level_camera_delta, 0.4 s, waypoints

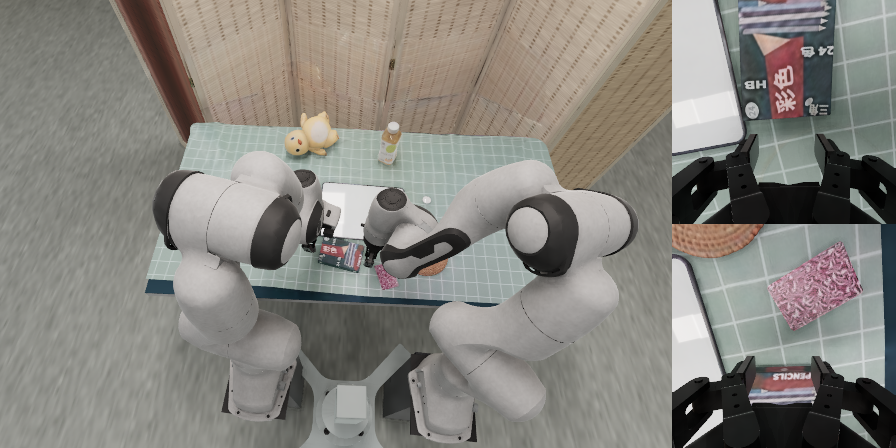R 126 1082 500, -6 100 2, -27 0 -96, 50. L -47 1082 547, 7 100 -1, -26 1 -97, 50. Camera 1139, 2 87 49, 100 -2 0

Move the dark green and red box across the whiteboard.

R499512500500500500500 L500513501500501500499
